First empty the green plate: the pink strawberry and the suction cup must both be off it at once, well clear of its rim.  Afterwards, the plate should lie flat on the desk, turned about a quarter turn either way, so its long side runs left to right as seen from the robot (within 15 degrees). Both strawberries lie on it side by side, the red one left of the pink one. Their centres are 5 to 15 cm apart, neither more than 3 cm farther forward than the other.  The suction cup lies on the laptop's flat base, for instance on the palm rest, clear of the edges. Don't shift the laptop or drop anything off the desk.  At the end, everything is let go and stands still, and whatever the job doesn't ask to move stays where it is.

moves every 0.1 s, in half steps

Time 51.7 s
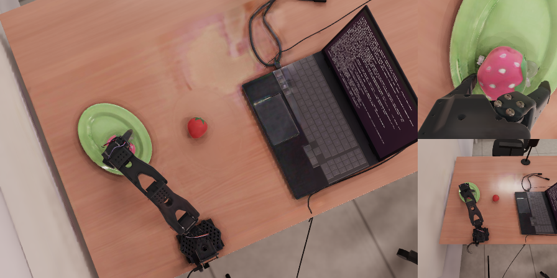C577 R440893327491599508452503412069

R498504504502500501460
R497498503502500501460
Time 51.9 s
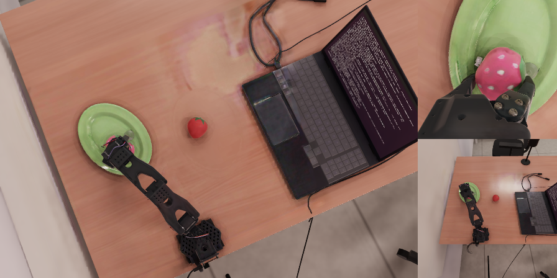C577 R439893327490599509452503412057

R499500502500500500460
R499498502502500501460
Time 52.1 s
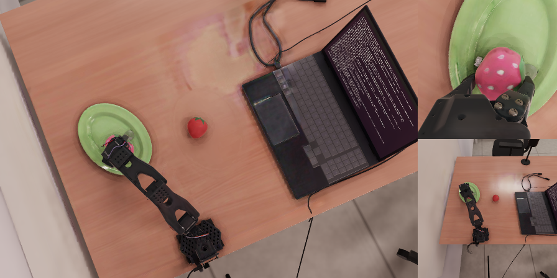C577 R439893328490599509452503412057

R500500500500500500460
hold
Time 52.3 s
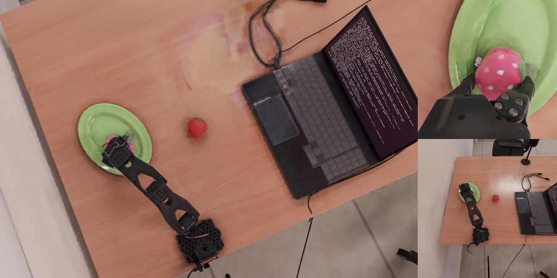C577 R439893328490599509452503412057

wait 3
R502480501503500503490
R504462502505500504490
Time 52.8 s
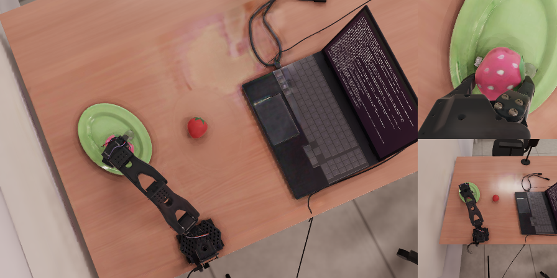C577 R439891327489599510452503412057

R545460491501498498490
R587466479495494491490
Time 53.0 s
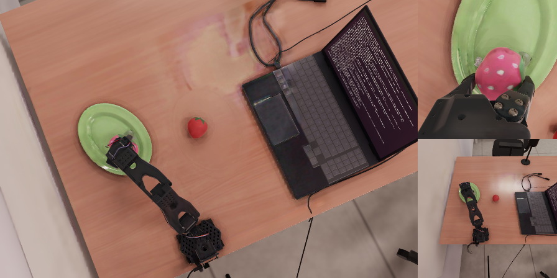C577 R446886326490599509454504411057

R614486472496494490490
R617500470497492492490
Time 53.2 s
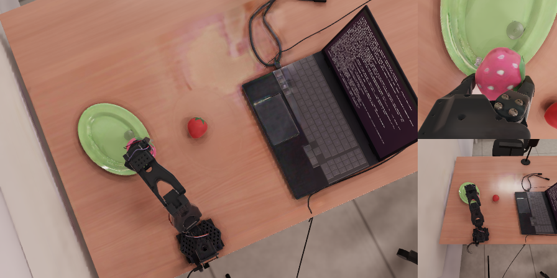C577 R458885323493599508457505410057

R620504468495492491490
R617504470495492491490
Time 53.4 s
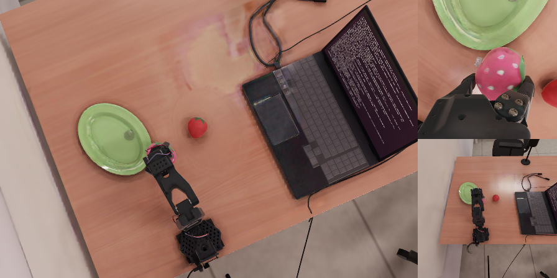C577 R471885320496600506460504408057

R617504470496492494490
R615502471496494494490
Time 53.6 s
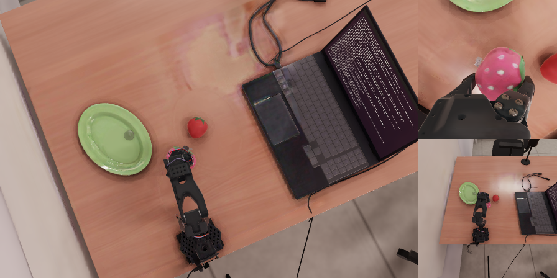C577 R483885318498600506464505407057

R571526480
R533550488498500499490
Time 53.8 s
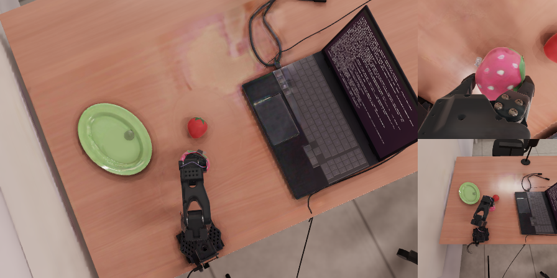C577 R490889316499600506464505407057

R514544493
R504530495
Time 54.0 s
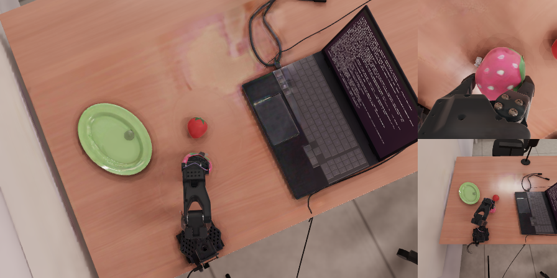C577 R491892316499600506464505407057

R501514498498500499516
R501504498498500499516
